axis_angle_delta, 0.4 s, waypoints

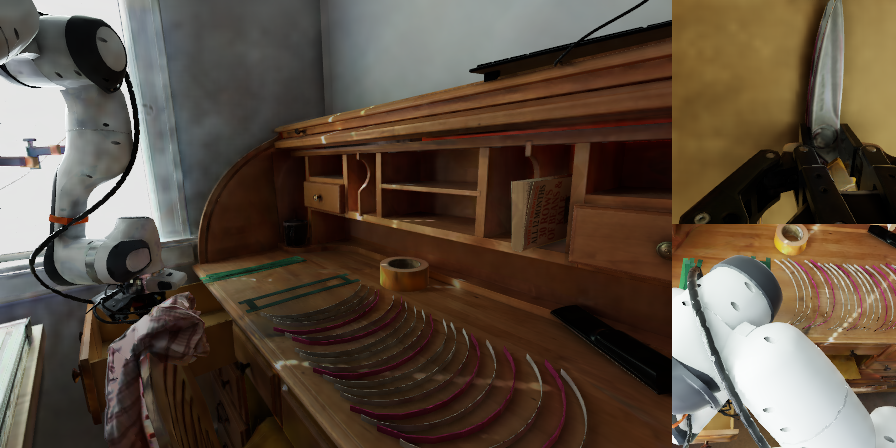R 290 316 -147, 1 1 -100, -16 99 1, 25. Camera 195 -562 316, 60 77 -20, 79 -62 -4

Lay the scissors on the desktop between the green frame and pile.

position: -0.4 -0.2 5.4; rotation: -0.04 0.03 1.00 10.5; gripper: 0.0
